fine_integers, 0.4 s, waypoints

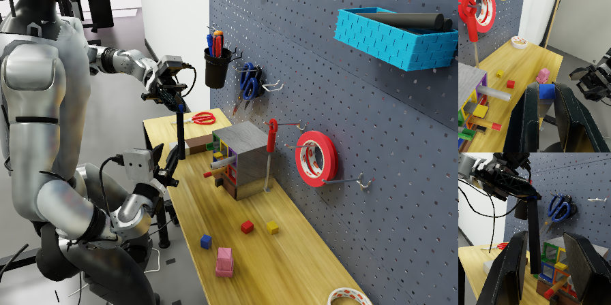R 189 -64 201, 48 80 35, 83 -55 11, 31. L 228 29 246, 38 -89 -24, -86 -43 26, 12. Camera 162 -711 605, 20 81 -55, 97 -24 0
18875,-6408,20129,-12312,-7963,-19046,3096,22841,2860,24581,17889,-8651,11644,1195

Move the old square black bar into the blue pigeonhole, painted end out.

18756,-6525,19747,-12506,-8016,-18929,3160,21574,2650,19742,17864,-13955,14944,0
